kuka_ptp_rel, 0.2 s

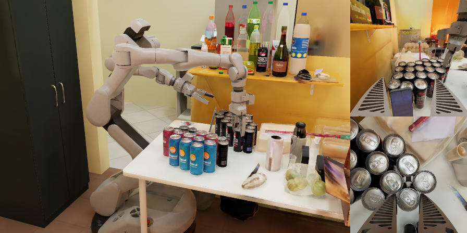R joints 41 21 -117 -18 77 -74 40, 575 50 120, 5 6 -100, 73 -68 0, 59. L joints 127 -4 -9 -164 -4 18 -6, 348 268 218, 93 2 -36, 1 -100 -2, 119. Base. Camera 859 -1687 837, -33 88 -34, 94 35 0

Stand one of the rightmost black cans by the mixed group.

R: PTP_REL {A1 3.04, A2 -5.30, A3 3.17, A4 -8.89, A5 5.41, A6 -1.97, A7 -7.19}
R: GRIP(53.3)
L: GRIP(118.7)
